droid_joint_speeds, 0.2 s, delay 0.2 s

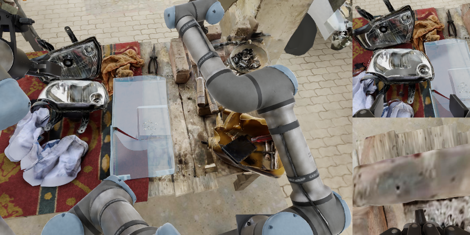R joints -68 -156 -22 -89 89 21, 880 -96 93, 5 0 -100, 1 -100 0, 2. L joints -45 -54 -110 -85 70 42, 377 363 429, 49 0 -87, -2 -100 -1, 88. Camera -38 17 923, 50 -2 -87, -1 -100 2

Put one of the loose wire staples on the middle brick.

[0.00, 0.00, -0.02, 0.02, 0.00, 0.00, 1.00, 0.00, 0.00, 0.00, 0.00, 0.00, 0.00, 0.00]
